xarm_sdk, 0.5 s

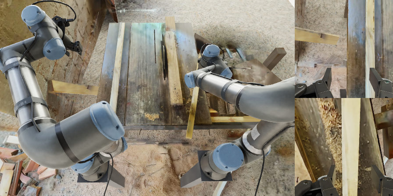R 476 -298 76, 0 -1 -100, -26 -97 1, 56. L 501 407 356, 32 -8 -94, 1 -100 9, 60. Camera -175 25 1043, 50 1 -86, -1 -100 -1
right.set_servo_cartesian([476.2, -298.1, 75.6, 179.6, 0.1, -15.0])
right.set_gripper_position(543)
left.set_servo_cartesian([501.0, 407.4, 355.9, 174.8, -18.5, 2.4])
left.set_gripper_position(580)

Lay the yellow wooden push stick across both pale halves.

right.set_servo_cartesian([476.3, -298.1, 75.6, 179.6, 0.1, -15.1])
right.set_gripper_position(541)
left.set_servo_cartesian([382.9, 398.1, 424.0, 178.9, -28.6, 1.5])
left.set_gripper_position(582)
